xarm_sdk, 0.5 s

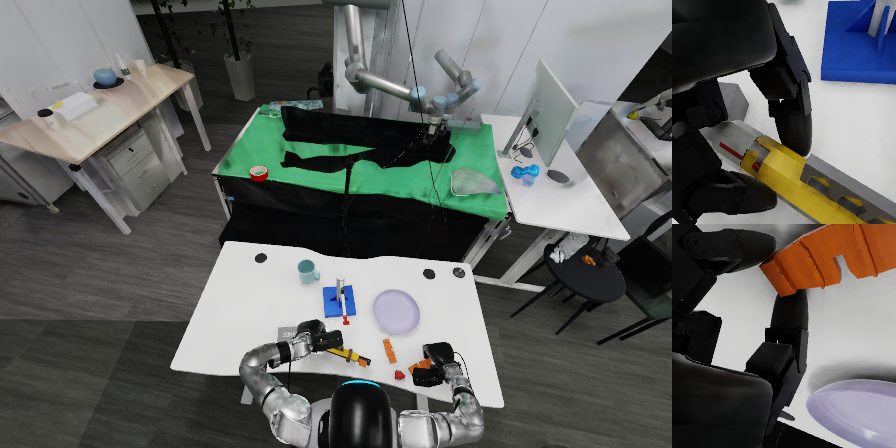R 256 -303 17, -2 2 -100, 92 39 -1, 23, tips -9 70 130, -8 102 128, -48 45 62. L 270 98 83, -27 -29 -92, -96 19 22, 27, tips 5 -72 131, 6 -103 130, -40 -46 63. Camera -86 56 1163, 66 2 -75, 5 -100 2
right.set_servo_cartesian([255.6, -302.7, 17.0, -179.6, -1.7, 113.2])
right.set_gripper_position(189)
right.move_thumb(-9.2, 69.5, 130.4)
right.move_index(-7.5, 101.5, 128.4)
right.move_middle(-47.7, 45.5, 62.4)
left.set_servo_cartesian([270.2, 97.6, 82.8, 166.2, -19.4, -96.7])
left.set_gripper_position(233)
left.move_thumb(5.3, -71.6, 130.7)
left.move_index(5.9, -103.5, 130.3)
left.move_middle(-40.1, -46.3, 63.0)

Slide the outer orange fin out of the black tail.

right.set_servo_cartesian([255.7, -306.3, 8.3, -179.1, -0.8, 113.2])
right.set_gripper_position(449)
right.move_thumb(-10.0, 63.6, 131.6)
right.move_index(-8.7, 105.9, 129.5)
left.set_servo_cartesian([270.0, 97.6, 82.7, 166.2, -19.4, -96.7])
left.set_gripper_position(2)
left.move_thumb(5.3, -72.0, 130.4)
left.move_index(5.9, -103.7, 130.4)
